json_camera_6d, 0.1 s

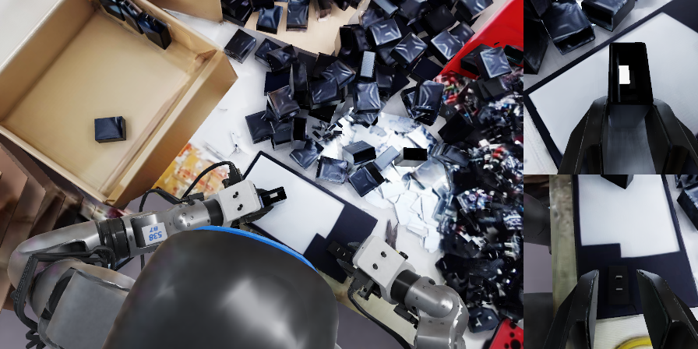R 141 131 674, -58 -27 77, 61 -77 18, 28. L 7 46 734, 79 -16 59, 33 93 -18, 24. Camera 760, 0 -21 -98
{"right": {"position": [0.141, 0.131, 0.674], "rotation": [-0.546, -0.574, -0.611, 0.607, -0.773, 0.183], "gripper": 0.028}, "left": {"position": [0.007, 0.046, 0.734], "rotation": [0.516, -0.337, -0.787, 0.328, 0.927, -0.182], "gripper": 0.024}}

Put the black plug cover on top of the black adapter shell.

{"right": {"position": [0.151, 0.137, 0.686], "rotation": [-0.606, -0.600, -0.523, 0.614, -0.770, 0.172], "gripper": 0.028}, "left": {"position": [0.007, 0.043, 0.735], "rotation": [0.530, -0.229, -0.816, 0.099, 0.973, -0.209], "gripper": 0.007}}
